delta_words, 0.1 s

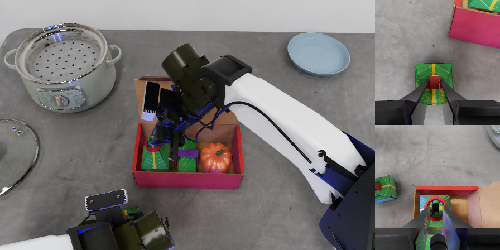R -59 535 340, -56 83 0, 1 1 100, 15. L -117 625 193, -12 82 56, 97 -1 22, 11. Camera 689, 1 82 57, 100 -1 0

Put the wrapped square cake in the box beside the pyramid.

R left 2 down 25 away 3 tipaway 1 close 15 L left 3 down 1 tipleft 1 close 11
